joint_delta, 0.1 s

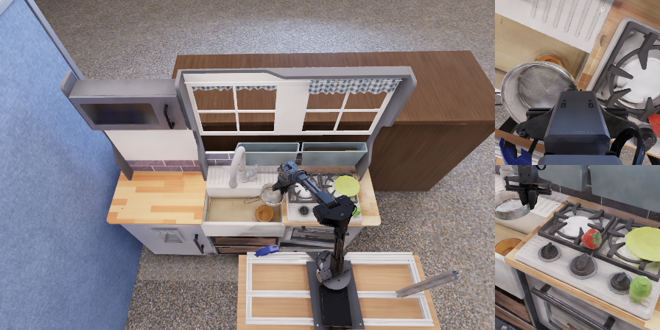R joints 24 18 10 4 63 -1, 303 158 64, -6 5 -100, 40 -91 -7, 7. Camera -212 242 1057, 53 5 -84, 4 -100 -3

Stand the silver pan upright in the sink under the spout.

R547526481512490533493
